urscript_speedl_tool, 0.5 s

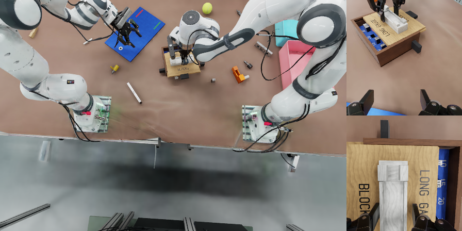R 62 944 561, -4 100 5, -17 -6 98, 51. L -212 909 653, 61 73 -31, -45 0 -89, 73. Camera 1035, 0 98 22, 100 0 0

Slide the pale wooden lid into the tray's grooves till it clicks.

speedl(in_tool([-0.001, 0.027, 0.001, 0.00, 0.00, 0.00]), a=5) # right
rq_move(105) # right
speedl(in_tool([0.000, 0.000, 0.000, 0.00, 0.00, 0.00]), a=5) # left
rq_move(33) # left
